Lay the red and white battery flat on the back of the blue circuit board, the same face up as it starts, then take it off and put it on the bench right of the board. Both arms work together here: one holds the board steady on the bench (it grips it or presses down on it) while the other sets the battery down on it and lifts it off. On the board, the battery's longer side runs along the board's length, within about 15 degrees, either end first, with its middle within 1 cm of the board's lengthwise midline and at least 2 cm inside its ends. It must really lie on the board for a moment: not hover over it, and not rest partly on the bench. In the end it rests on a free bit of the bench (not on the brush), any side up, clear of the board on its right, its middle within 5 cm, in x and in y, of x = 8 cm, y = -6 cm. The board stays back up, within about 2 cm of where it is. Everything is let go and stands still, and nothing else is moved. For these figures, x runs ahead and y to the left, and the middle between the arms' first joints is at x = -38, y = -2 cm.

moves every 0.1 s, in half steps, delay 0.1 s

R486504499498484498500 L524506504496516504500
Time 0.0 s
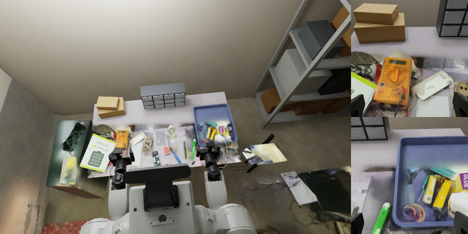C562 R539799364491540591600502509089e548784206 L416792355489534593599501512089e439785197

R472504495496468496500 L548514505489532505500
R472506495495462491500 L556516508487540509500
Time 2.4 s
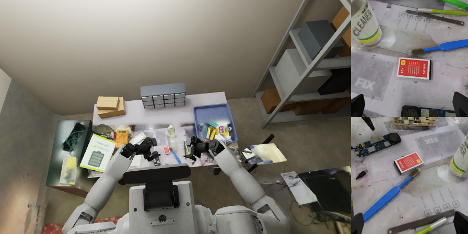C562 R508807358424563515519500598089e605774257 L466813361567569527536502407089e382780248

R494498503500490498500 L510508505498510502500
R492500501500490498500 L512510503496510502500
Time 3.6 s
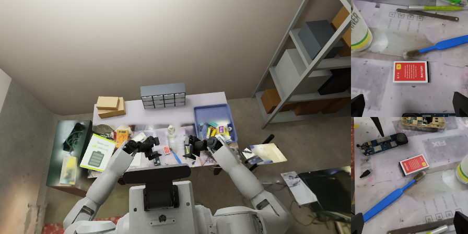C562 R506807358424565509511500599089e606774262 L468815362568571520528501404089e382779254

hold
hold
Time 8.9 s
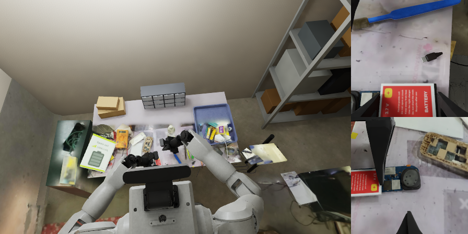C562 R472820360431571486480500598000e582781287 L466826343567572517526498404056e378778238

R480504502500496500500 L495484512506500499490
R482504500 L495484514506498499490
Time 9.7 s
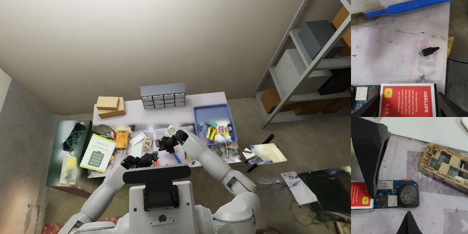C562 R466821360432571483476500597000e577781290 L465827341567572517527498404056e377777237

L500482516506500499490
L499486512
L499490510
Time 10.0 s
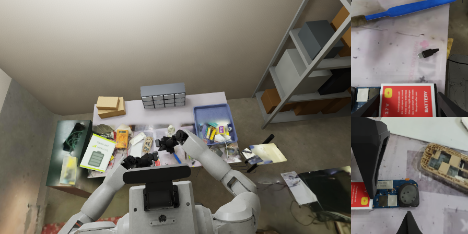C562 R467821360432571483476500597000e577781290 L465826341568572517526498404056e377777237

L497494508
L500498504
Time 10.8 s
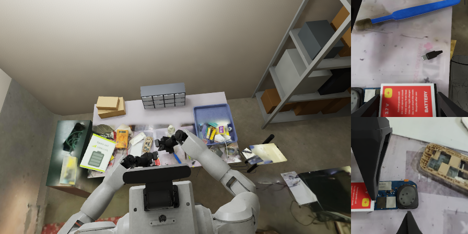C562 R465822360432572483476500597000e576782290 L465825343568571519526500404056e377777237

R473512491 L498504502
R488510501 L498506502
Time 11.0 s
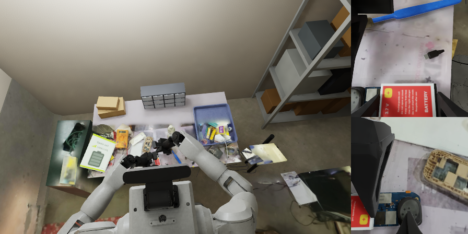C562 R461825358432571482475501597000e573783290 L465825343568571519526500404056e377777238

R493514505 L498508504
R498514504 L498506502
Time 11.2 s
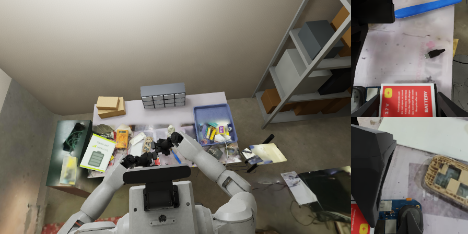C562 R460826358432571482475501597000e572783290 L464826344568571519526500404056e377777238

R500512500 L500506500
R502516498 L500506500
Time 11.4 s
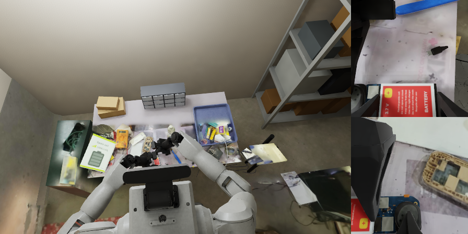C562 R460826359432571482475501597000e571783290 L464826344567571519527500404056e377777238

R504518498 L500508500
R506516499 L498512500
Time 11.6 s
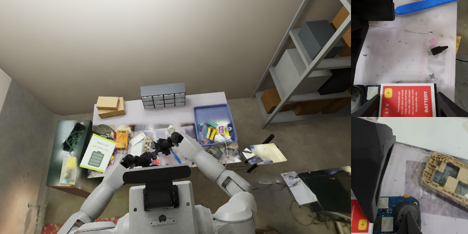C562 R459827359431570482475500597000e571783290 L464827344568571519526500404056e377777238

R506516499 L500516500
R506516499 L502514498
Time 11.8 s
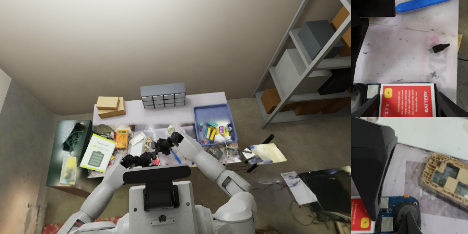C562 R459827359431570482474500597000e571783290 L463827344568571519526500404056e377777238

R506514499 L502510498500500500514
R506514499 L500512496500500500509
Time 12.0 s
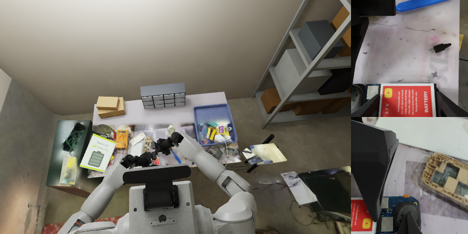C562 R459827359431570482474500597000e571783290 L463828344568571519526501404057e377777238

R506514499 L500510496500500500507
R504514498 L500506498
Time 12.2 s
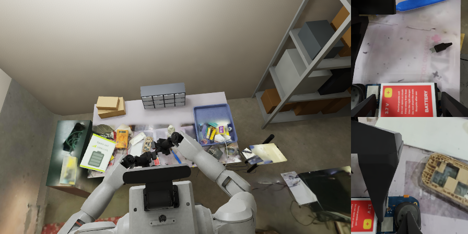C562 R459827359431570482474499597000e571783290 L463828345568571519526501404065e378777238

R504512498 L500506498
R504512498 L500506496
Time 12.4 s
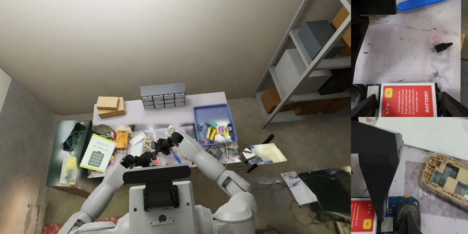C562 R459827359431570482474499597000e571783290 L463829345568571520526501404065e378777238

R504514498 L500504498
R504512498 L500504498
R506514499 L500504496
R506514499 L500504496
R504512498 L500504498
R504512498
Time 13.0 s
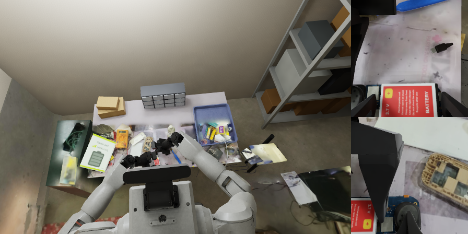C562 R459827359431570482474499597000e571783290 L464829345568570520526502404065e378778238

R504512498
R506514499
R506514499
R504512498 L500502498498500500480
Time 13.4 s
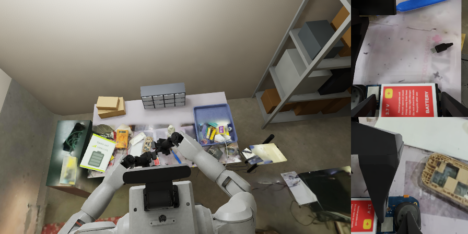C562 R459827359431570482474499597000e571783290 L464829345568570520526502404065e378778238

R504512498 L500502498500500500480
R506514499 L501502494498500500489
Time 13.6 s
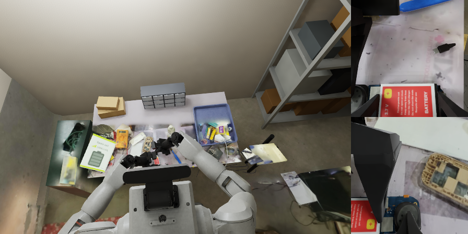C562 R459827359431570482474499597000e571783290 L463829345568570521527502404057e378778238

R506514499 L501502494498500500489
R504512498 L501488494498500502489
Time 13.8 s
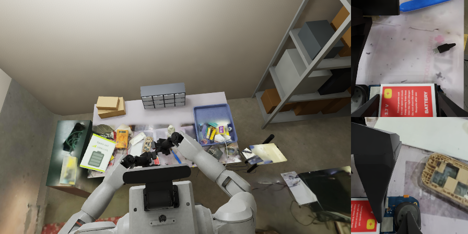C562 R459827359431570482474499597000e571783290 L463829345568570521527502404057e378778238

R504512498 L500476496
R510496501 L502468498
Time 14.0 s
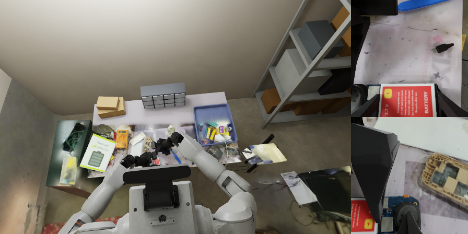C562 R459827359431570482474499597000e571783290 L464828345568571520527501404057e378778238

R512480503 L499464510
R537472508 L497470514
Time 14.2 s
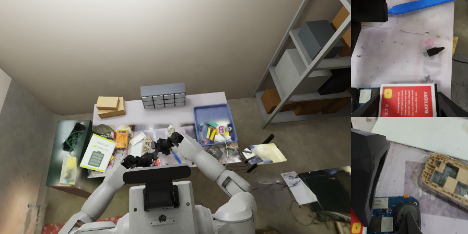C562 R459827359431570482475500597000e572783290 L465827343568571518526499404057e378778238

R563470511 L494478516
R581472516 L497482514
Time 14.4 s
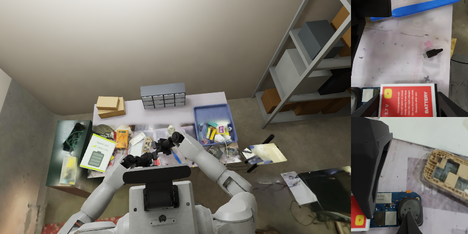C562 R461826359432571482475500597000e573783290 L465826343568572518526499404057e377777238

R557482508 L497482512
R550482501 L506484519504496498490
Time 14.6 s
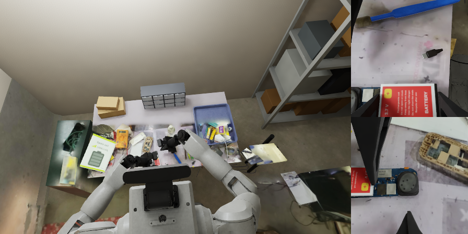C562 R469823362432571483476500597000e578781289 L465825343567572518526499404057e377777238

R557476498 L516490524504492498490
R566470499 L526494523502490498490
